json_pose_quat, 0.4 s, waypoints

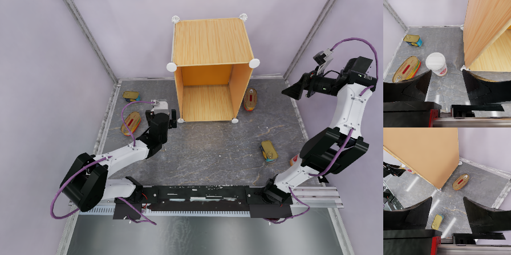R 394 -380 295, 67 64 -38, 59 -77 -24, 83. L 354 187 145, 95 10 -30, 8 -99 -7, 83. Camera -108 16 857, 49 3 -87, 1 -100 -3
{"right": {"position": [0.394, -0.380, 0.295], "rotation": [0.272, -0.806, -0.205, -0.483], "gripper": 0.083}, "left": {"position": [0.354, 0.187, 0.145], "rotation": [0.052, -0.808, -0.010, -0.587], "gripper": 0.083}}

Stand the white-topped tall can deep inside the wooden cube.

{"right": {"position": [0.222, -0.440, 0.235], "rotation": [0.094, -0.878, -0.062, -0.465], "gripper": 0.084}, "left": {"position": [0.334, 0.206, 0.084], "rotation": [0.102, -0.780, -0.128, -0.604], "gripper": 0.084}}
